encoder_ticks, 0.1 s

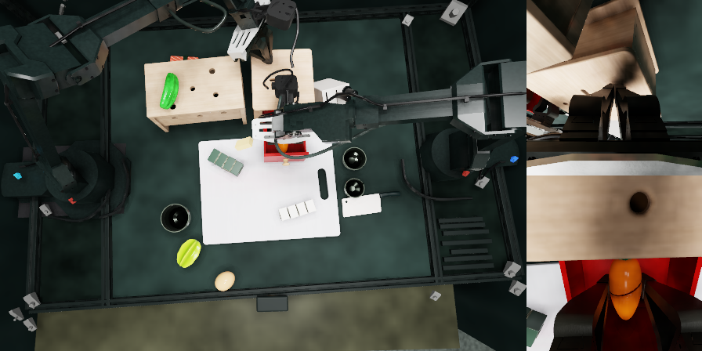R joints -8 20 7 -8 65 89, 72 -43 42, 14 1 -99, -3 -100 -1, 28. L joints 41 31 -17 -35 71 73, 243 -15 109, -33 -44 -83, 89 -43 -13, 0. Camera -120 19 734, 14 -1 -99, -6 -100 0
1956,2275,2127,1952,2786,3058,28,2513,2397,1860,1648,2857,2879,0

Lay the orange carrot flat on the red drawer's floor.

1958,2288,2128,1952,2784,3059,24,2509,2405,1868,1659,2855,2879,0
